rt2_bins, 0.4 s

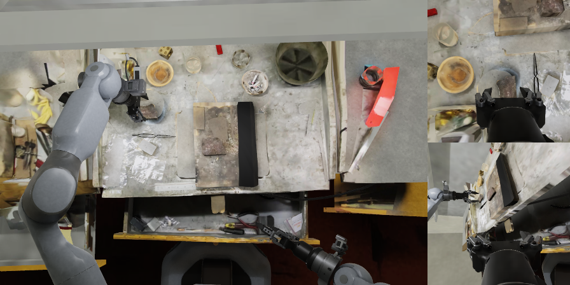R 258 -132 99, 47 73 -50, -11 -51 -85, 89. L 637 262 30, 1 -22 -98, -100 -1 0, 74. Camera 307 18 1215, 18 1 -98, 2 -100 0

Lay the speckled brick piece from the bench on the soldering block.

0 128 128 128 128 128 128 1 128 128 121 129 127 128 193
